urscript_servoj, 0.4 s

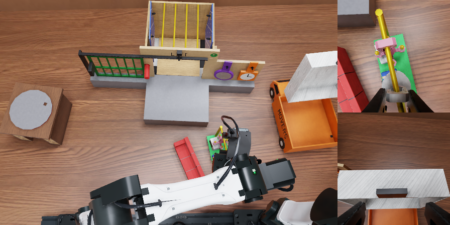R joints -34 89 106 -73 -24 -31, 339 -394 336, 65 4 -76, 8 -100 2, 59. L joints -77 114 92 -60 -29 -69, 172 -129 122, 50 -1 -87, -9 -99 -4, 18. Camera 32 31 893, 33 0 -94, -2 -100 0
servoj([-0.5871, 1.5454, 1.8504, -1.2800, -0.4218, -0.5455]) # right
rq_move(94) # right
servoj([-1.3518, 1.9813, 1.6072, -1.0546, -0.5108, -1.2074]) # left
rq_move(205) # left

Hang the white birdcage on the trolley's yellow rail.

servoj([-0.5842, 1.5502, 1.8403, -1.2797, -0.4274, -0.5446]) # right
rq_move(91) # right
rq_move(213) # left
